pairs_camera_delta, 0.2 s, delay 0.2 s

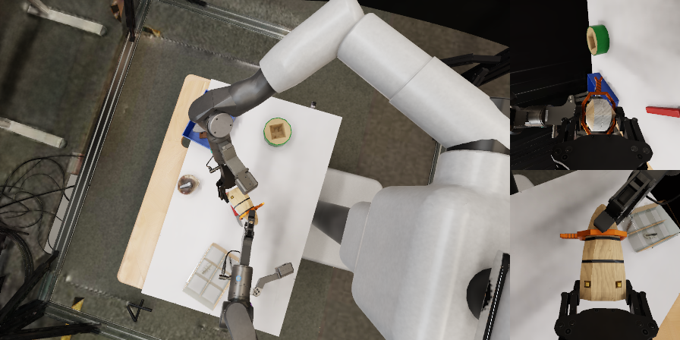R -60 71 767, 14 74 66, -80 48 -37, 59. L -14 139 746, 12 -89 44, -17 42 89, 50. Camera 927, -1 -6 -100

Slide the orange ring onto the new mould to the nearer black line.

R: position x=+1 y=+1 z=+0 rotation rx=-0.1 ry=+0.1 rz=-0.2 grip=-41 | L: position x=-11 y=-13 z=+2 rotation rx=+0.3 ry=-0.2 rz=-0.1 grip=-43
